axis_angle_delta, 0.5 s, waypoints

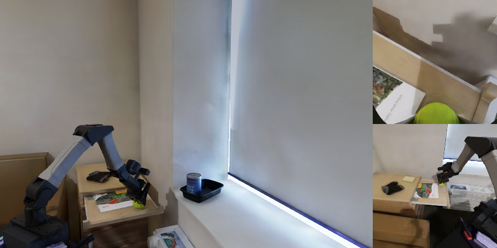R 504 -46 -9, 69 -7 -72, -10 -100 0, 57. Camera -462 -814 574, 88 45 -13, 46 -89 1

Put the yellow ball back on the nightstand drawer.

position: -0.2 0.1 0.0; rotation: 0.49 0.86 -0.09 0.1; gripper: 4.9
